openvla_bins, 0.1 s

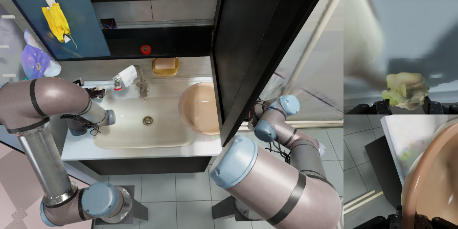R 311 7 1032, -40 13 91, -83 -48 -29, 16. L -425 -143 1204, 17 -34 92, -98 -18 12, 50. Camera 1008, -2 -48 -88

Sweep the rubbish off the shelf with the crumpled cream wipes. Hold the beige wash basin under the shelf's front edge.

121 115 119 128 125 129 0 128 128 128 128 128 128 29
